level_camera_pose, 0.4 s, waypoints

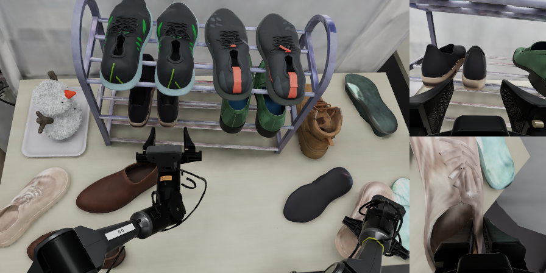R 544 926 153, 44 90 -3, 70 -37 -61, 13. L -23 809 402, -3 11 99, 100 -6 4, 76. Camera 1046, 8 90 44, 100 -9 0
R636732288544590497570463439013 L494702350497511599600494504076

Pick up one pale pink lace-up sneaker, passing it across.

R638728290548588500568462438000
